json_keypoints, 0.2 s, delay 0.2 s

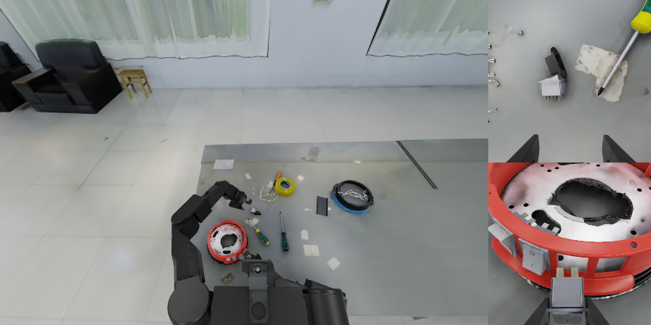R 261 56 62, 54 64 -54, 77 -64 2, 24. L 543 57 127, 3 -46 -89, -89 39 -23, 43. Camera -91 21 1158, 69 3 -72, 2 -100 -2
{"right": {"points": [196.1, -21.6, 126.8, 244.6, 69.7, 62.1, 278.3, 41.7, 62.7]}, "left": {"points": [539.6, 111.8, 233.4, 515.2, 69.2, 119.4, 571.5, 44.2, 134.3]}}

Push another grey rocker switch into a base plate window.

{"right": {"points": [204.6, -13.3, 129.1, 263.1, 70.1, 64.9, 278.4, 57.2, 65.2]}, "left": {"points": [539.6, 111.8, 233.4, 514.9, 69.3, 119.3, 571.7, 44.1, 134.3]}}
